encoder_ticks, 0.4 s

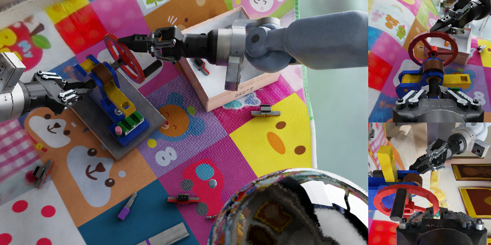R joints -150 -46 80 87 -12 16 44, 580 -11 235, 45 89 -1, 1 0 100, 13. L joints -52 -43 106 -91 -80 8 32, 544 91 180, 22 -68 -70, -95 -32 1, 20. Camera 33 93 1113, 35 -15 -92, -40 -92 0
338,1527,2954,3034,1907,2225,2549,13,1453,1562,3251,1008,1133,2142,2408,20

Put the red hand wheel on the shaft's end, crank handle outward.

338,1523,2955,3039,1909,2219,2546,0,1454,1559,3249,1008,1135,2138,2405,0
